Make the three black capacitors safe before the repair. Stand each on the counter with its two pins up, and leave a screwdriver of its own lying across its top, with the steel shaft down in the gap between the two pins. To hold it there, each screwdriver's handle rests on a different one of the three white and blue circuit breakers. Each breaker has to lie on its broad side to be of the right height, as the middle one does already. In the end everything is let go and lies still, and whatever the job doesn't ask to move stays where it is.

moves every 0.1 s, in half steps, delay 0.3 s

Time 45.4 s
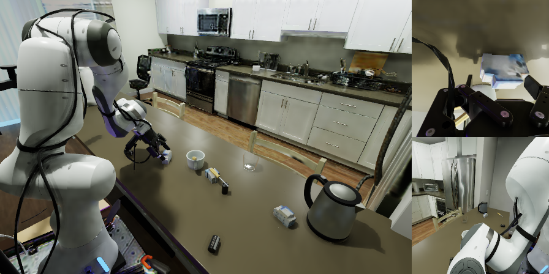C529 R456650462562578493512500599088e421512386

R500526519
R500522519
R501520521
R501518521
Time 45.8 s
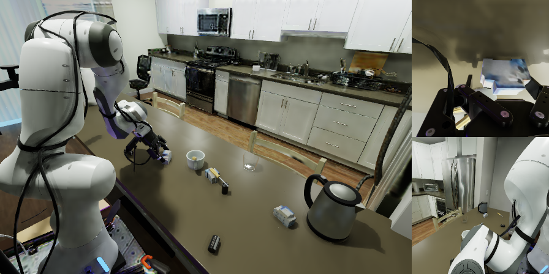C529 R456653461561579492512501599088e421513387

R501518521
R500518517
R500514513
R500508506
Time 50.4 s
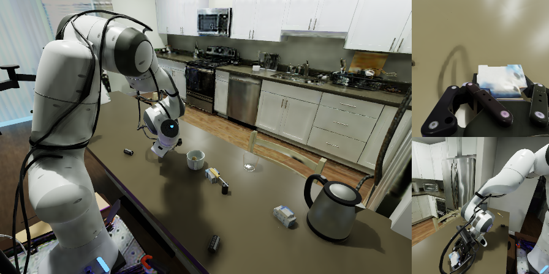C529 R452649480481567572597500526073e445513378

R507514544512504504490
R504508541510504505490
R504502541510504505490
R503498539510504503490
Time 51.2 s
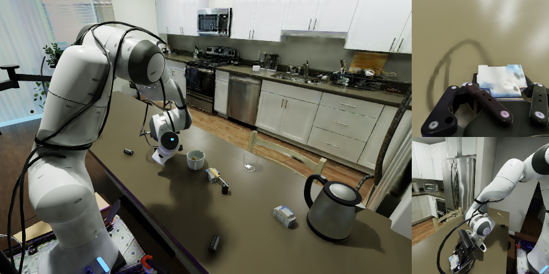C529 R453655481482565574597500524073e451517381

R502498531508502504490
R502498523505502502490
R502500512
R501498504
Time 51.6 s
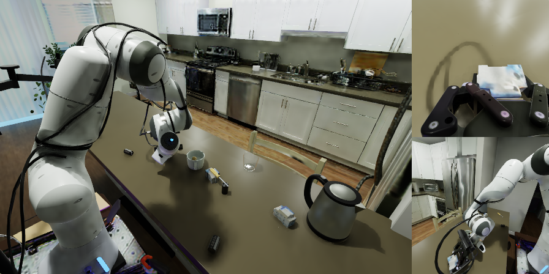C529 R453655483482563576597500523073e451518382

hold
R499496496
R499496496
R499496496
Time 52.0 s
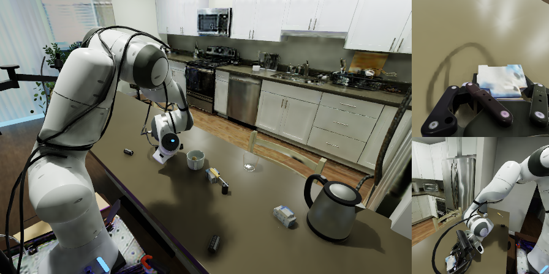C529 R453655486482561577597500522073e452520383

R499496496
R499496496
R499496496
R499496496
R499496496
R499496496500500500515
R499496496500500500515
R499496496500500500515
R498496494500500500509
R498486484
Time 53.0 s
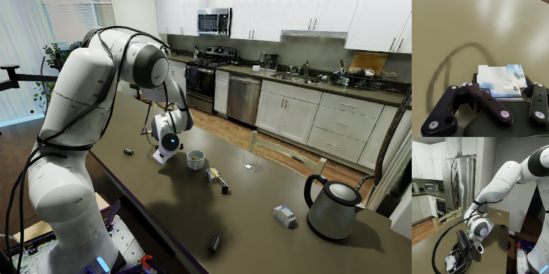C529 R453655486482561577597500522076e452520383

R501474474
R498442452499494503500
R494412434499490503500
R437420431499464503500
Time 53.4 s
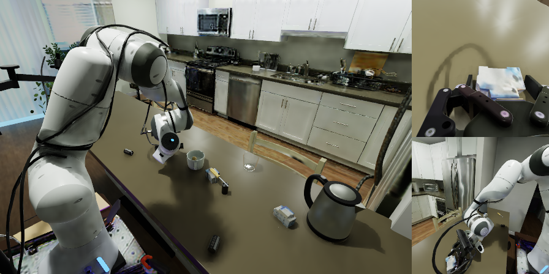C529 R453654485483561577597499523088e450517380

R381438434498438501500
R331466441496418501500
R306488450494410502500
R310502459494414502500
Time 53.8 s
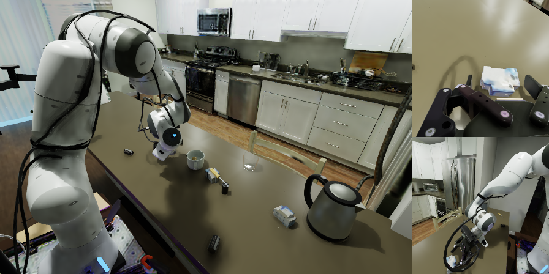C529 R450645479475561576595498532088e446512375

R321508468494418502500
R364520487496440501500
R404534504497458503500
R448532516497478503500
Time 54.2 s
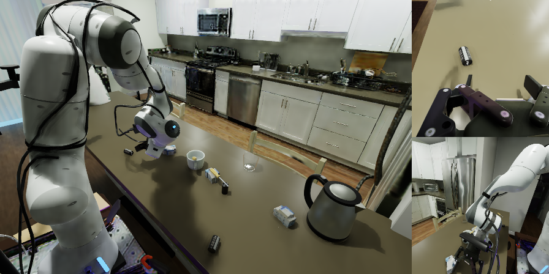C529 R419642471442562554567498574088e439508372

R479526524498490505500
R499518528
R506512528
R509510525
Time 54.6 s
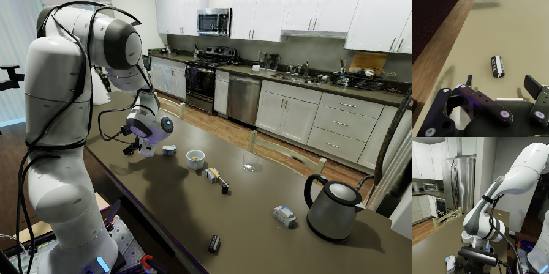C529 R407644468434562542554499584088e438509375

R509508525
R509508520
R507508514
R505506507
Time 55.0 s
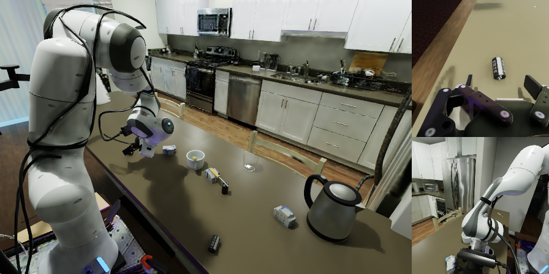C529 R406645469433562542553500585088e440510376

R503504501
hold
hold
R499496498
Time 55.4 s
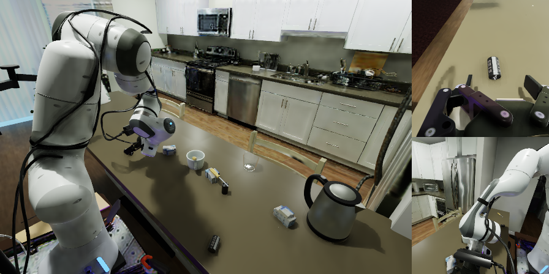C529 R407646471433561542553500585088e442512378

R497496499
R497496499
R497496499
R497496499
R499496498
R499496498
R499496498
R499496498
R501496497
R501498496
R501500496
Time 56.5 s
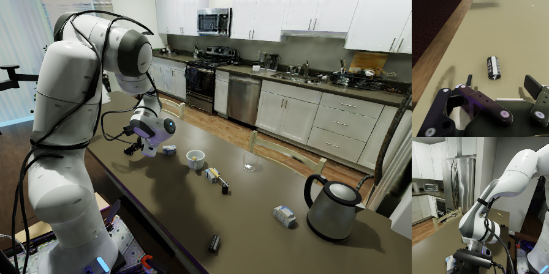C529 R407646472433561542553501585088e443512378

R498502494
R498502494
R498502494
hold
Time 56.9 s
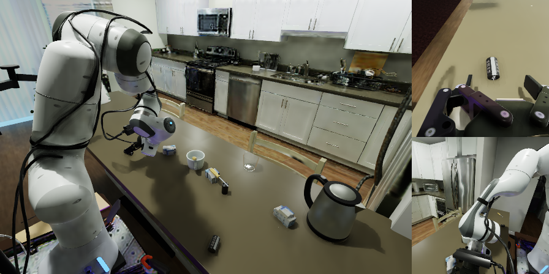C529 R408646472433561542553500585088e443512378

hold
hold
hold
hold
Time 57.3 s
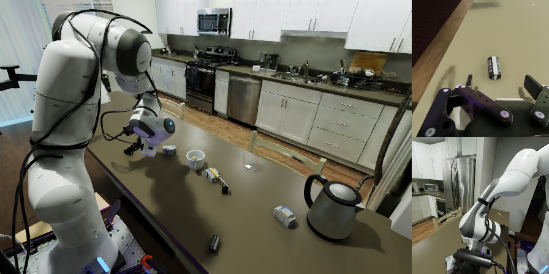C529 R407646471433562541553501585088e442512378

R493506505502498499462
R488512508502494499462
R474524518502492499465
R463536526502492499476
R455546535501494502486
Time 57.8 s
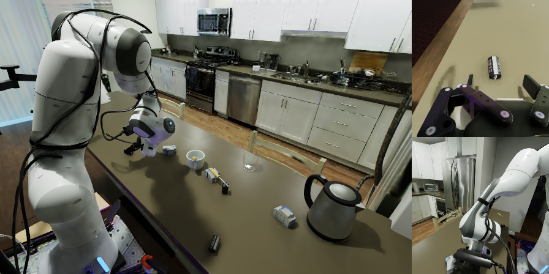C529 R407646471433562541553501585080e442512378

R453552542
R462550541
R472546540
R482536534
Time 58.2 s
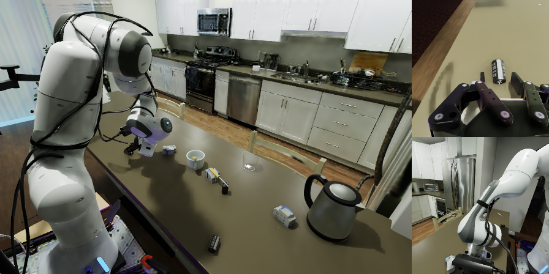C529 R402649472432563538550501587050e443514381

R491526529
R496520525
R497516522
R498516520
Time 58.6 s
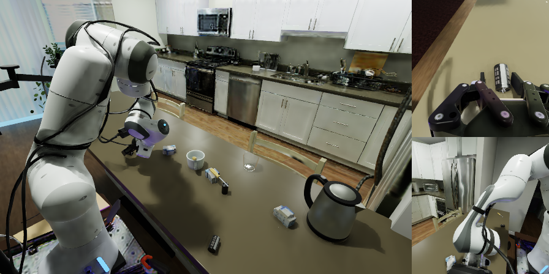C529 R398652474432563537549502587050e445517385

R498516518
R497516516
R498512511
R498508507
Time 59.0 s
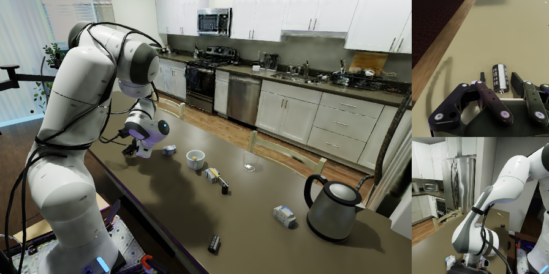C529 R398653476432562538550501587050e446519386

R501502504
hold
R504496499
R503496497
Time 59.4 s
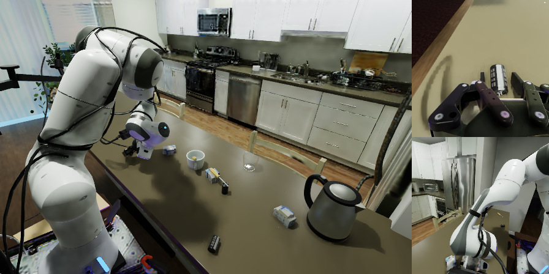C529 R398655477431561539550501587050e447521388

R502496495
R502496495
R502496495
R502496495
R502496495
R501496496
R500496494
R498498494
R498500494
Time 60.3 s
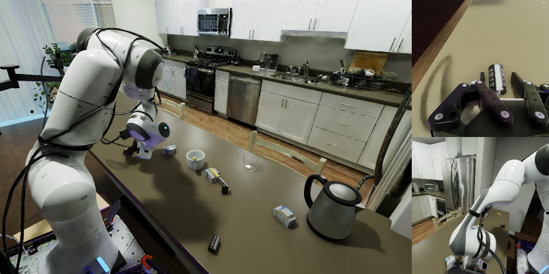C529 R398655478431561539550500587050e448521388

R498500494
hold
hold
hold
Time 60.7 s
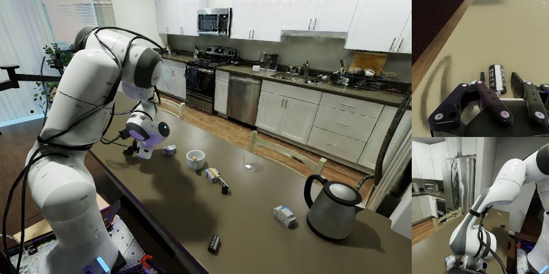C529 R398655477432561539550500587050e447520388

hold
hold
R501498502500500500460
R501498502500500500460
R501498502500500500460
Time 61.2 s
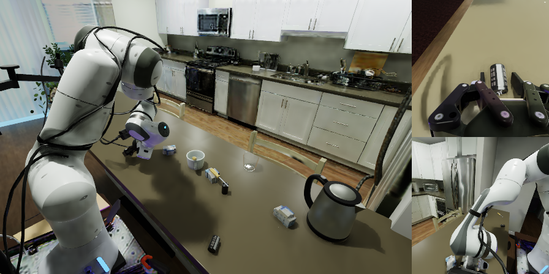C529 R398655477432562539550500587050e447520388

R501498502500500500463
R500498500500500500472
R498498501500500500472
R498482501500500500472
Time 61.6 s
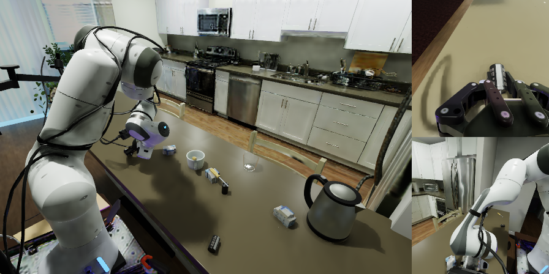C529 R398655477432562539550500587028e447520387

R498466501
R511438507495496491490
R520416510490490482490
R543426521481480464490
R561444529476474449490
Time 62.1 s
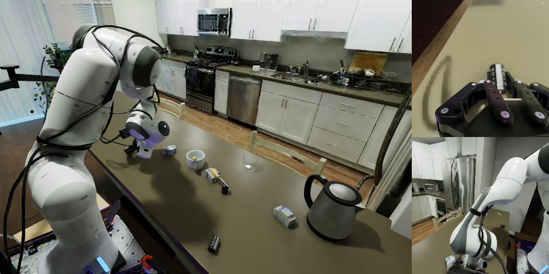C529 R399652478432562539550500586028e444518386

R576466541474470439490
R583484549475468435490
R595498558475466428490
R605510563475464422490
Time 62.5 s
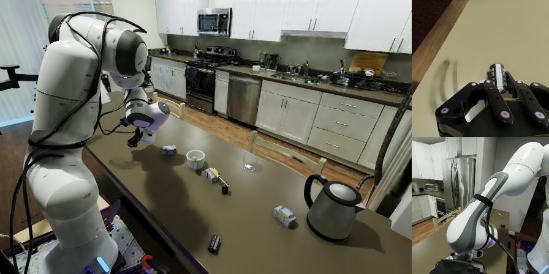C529 R406644481442577527542500591028e437513382

R614514570479464416490
R617520578480462414490
R619528585485460410490
R623534590487458409490
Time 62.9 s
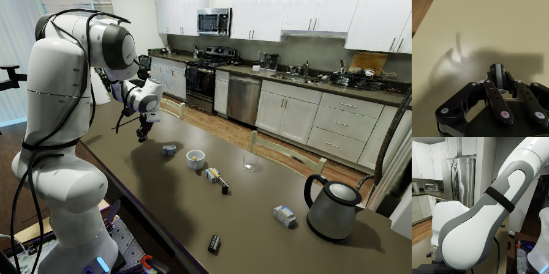C529 R420639487473596509525498597028e430512384

R628538593493458407490
R631542596495458406490
R605558580497464420490
R575574563498468435490
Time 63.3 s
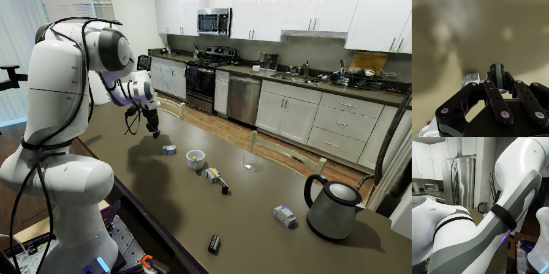C529 R437637496519598502505496600028e424516390

R543582542496478459490
R521584529496484476490
R509574525495488487490
R505564521495490493490
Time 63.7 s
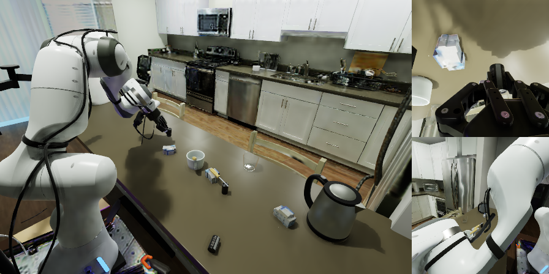C529 R452640505555583509489497599028e418522398

R503558520496490495490
R502556518497490497490
R500552517497490497490
R499548515496488499490
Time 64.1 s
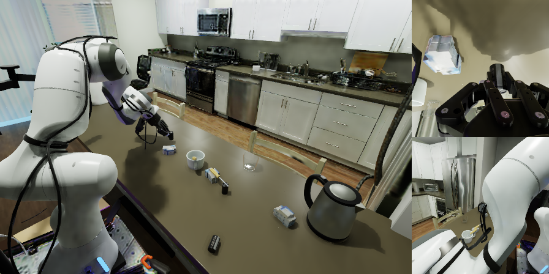C529 R454646506560579509488498599028e416527402

R497546516496488499490
R499544515496488499490
R498544513496488499490
R498544513495490498490
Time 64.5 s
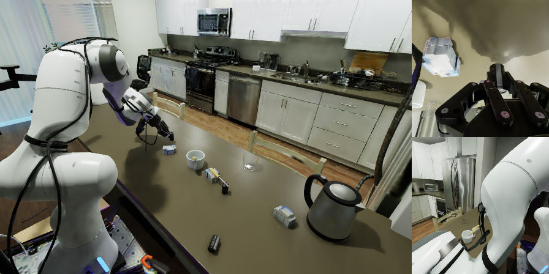C529 R454647507561579510488498599028e416528403

R500540511496490499490
R501530508496494499490
R501516508
R502502506
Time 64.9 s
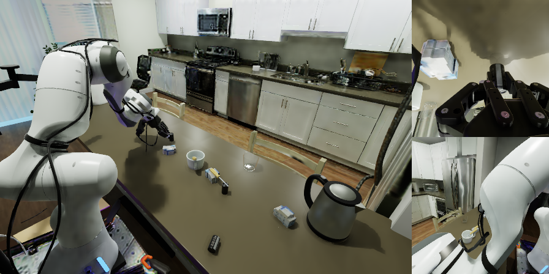C529 R454649507561579511485498599028e416529404

R503492503
R501492497
R502494493
R501496491
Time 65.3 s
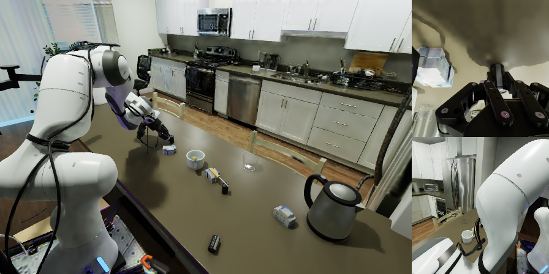C529 R454653509561579511483499599028e416532406

R499498492
R497498492
R497498492
R495498493
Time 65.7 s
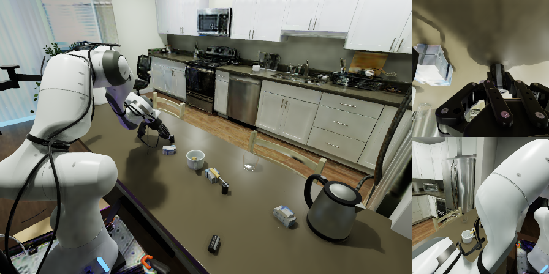C529 R454653509561579511483499598028e416532406

R495498493
R495496493498500501523
R495496493498500501523
R495496493498500501523
R495498493500500500514
R490484491500502500505
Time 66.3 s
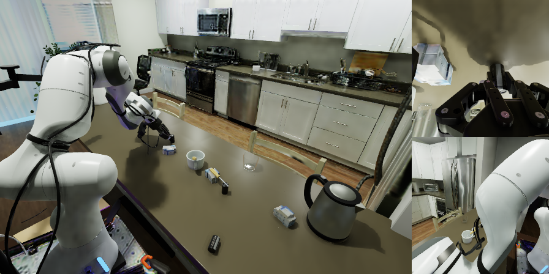C529 R455652509561579511482500598036e416532406

R484470491
R475436483499506503500
R466408476499510503500
R492402441498536513500
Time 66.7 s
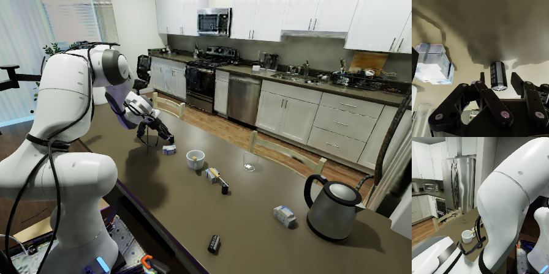C529 R453651509560579511482499598051e416530405

R520408406500560523500
R552430382502578531500
R574450372506588534500
R584462371512594534500
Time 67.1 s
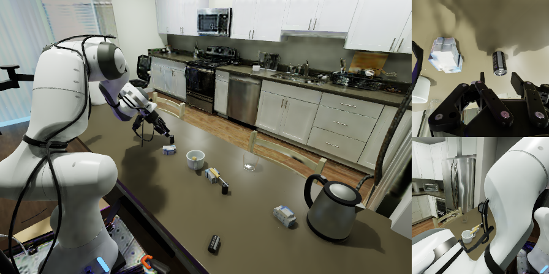C529 R451640505558581505493499600051e416524400

R582470371516598533500
R578470373521598529500
R576468373524600526500
R576464373527600522500
